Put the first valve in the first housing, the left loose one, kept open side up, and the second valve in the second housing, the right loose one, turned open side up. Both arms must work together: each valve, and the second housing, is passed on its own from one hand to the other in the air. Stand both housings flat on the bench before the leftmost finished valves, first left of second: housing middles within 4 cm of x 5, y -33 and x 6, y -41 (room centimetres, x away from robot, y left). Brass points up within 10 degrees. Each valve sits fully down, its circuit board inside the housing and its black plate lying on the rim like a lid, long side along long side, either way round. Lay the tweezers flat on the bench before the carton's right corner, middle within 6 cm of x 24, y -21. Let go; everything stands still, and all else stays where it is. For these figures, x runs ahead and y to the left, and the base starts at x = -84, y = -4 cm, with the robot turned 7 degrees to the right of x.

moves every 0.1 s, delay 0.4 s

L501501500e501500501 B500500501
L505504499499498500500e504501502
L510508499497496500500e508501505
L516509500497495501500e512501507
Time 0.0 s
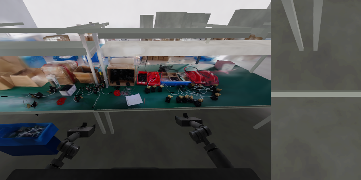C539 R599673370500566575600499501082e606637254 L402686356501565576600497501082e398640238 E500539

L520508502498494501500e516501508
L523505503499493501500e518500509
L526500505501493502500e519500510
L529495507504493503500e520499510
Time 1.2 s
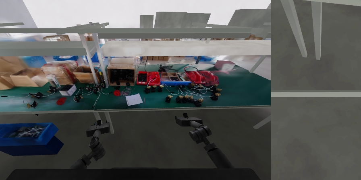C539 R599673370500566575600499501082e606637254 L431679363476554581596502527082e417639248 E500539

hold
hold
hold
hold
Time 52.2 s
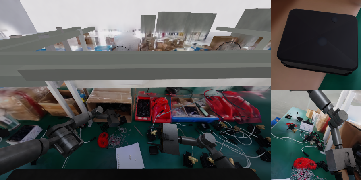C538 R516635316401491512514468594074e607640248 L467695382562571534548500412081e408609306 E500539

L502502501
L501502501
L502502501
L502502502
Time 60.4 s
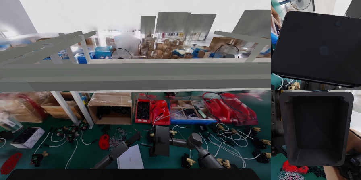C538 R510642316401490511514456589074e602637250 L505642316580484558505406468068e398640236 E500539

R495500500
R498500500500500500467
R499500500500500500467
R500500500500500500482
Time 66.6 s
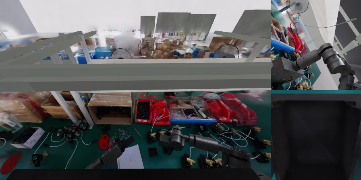C538 R564703319500600499403500523051e615619285 L498631311580484558518415451074e394639224 E500539

R500502499499500500517 L500501500510498507500
R500501499499500500517 L500500500510498507500
R499500501500500500507 L500501500510498507500
L500501500510498507500
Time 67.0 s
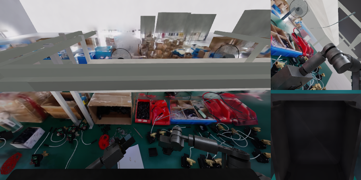C538 R564705319500600499403500523051e614619284 L498632310580484558529426440074e395639223 E500539

L500501501510498507500
L500500500510498507500
R500498500 L500501500509499507500
R500495500 L500501500508499506500
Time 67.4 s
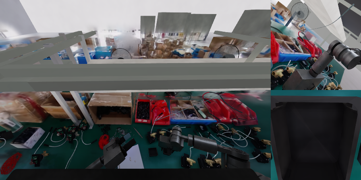C538 R564705319500600498403500523067e614619285 L498632310580484558540442429074e396639222 E500539

R500492500 L500500500507498505500e505500495
R500489500 L500501500505499504500
R500488501 L500501500505499503500
R500488501 L500500501505499503500
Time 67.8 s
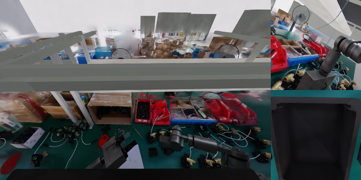C538 R563704319500600498402501522067e614619285 L498632311580484557546456423074e396639222 E500539

R500489500 L500501500505499504500
R500490500 L500501500504499503500
R500493501 L500500500502499502500
R500494501 L499499500
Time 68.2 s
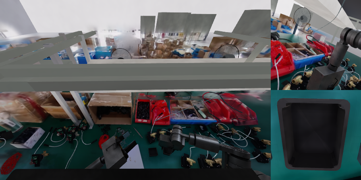C538 R563699319500600498402501522067e615618286 L498632310580484557550465421074e397639221 E500539

R500493500 L498498500
R500493500 L498497500
R500496500
R500494501 L497496499
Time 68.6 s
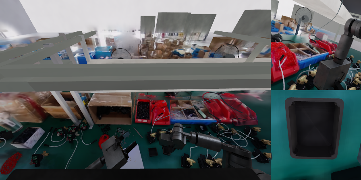C538 R563695319500600498402501522067e616617287 L498632311580485558552470420074e398639220 E500539

R500490501 L495492499
R500488500 L495491499
R499488500 L495491499
R499491501 L495493500
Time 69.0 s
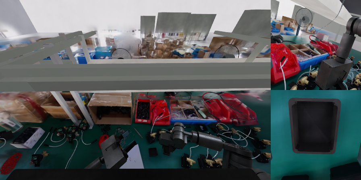C538 R563692319500600498402501522067e617616287 L497630311580485558552470420074e397638220 E500539

R500494501 L497495500
R500497500 L499497500
hold
hold
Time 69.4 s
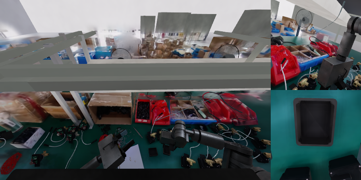C538 R563687319500600498402501522067e617615288 L494626310580485558552470420074e395638220 E500539

hold
L495509503499500501500e496500501
L481532511496497506500e489498499
L461559520492493512500e481495497
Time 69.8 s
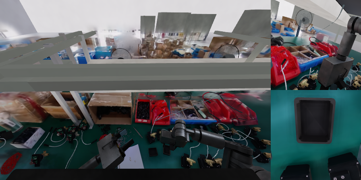C538 R563687319500600498402501522067e617615288 L494626310580485558552470420074e393638220 E500539

L438579526489490516500e473492496
L414589530487487519500e469489495
L389590530487484521500e466486495
L369581527487482521500e465484495
L357564522489480520500e466482495
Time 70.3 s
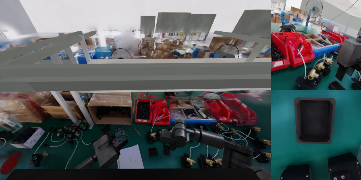C538 R563686319500600498402501522067e617615288 L472653320573509568567471432074e384635219 E500539

L354545516491480519500e470482495
L363526510493481516500e473482497
L382510506496483513500e479485497
L411502502498487509500e486489498
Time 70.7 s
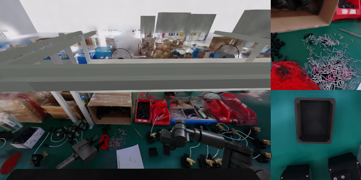C538 R563686319500600498402501522067e617615288 L413685331543541580590485459074e370628217 E500539

L448499500499493505500e492494499
L482499500499497502500e497498500
L497500501
hold
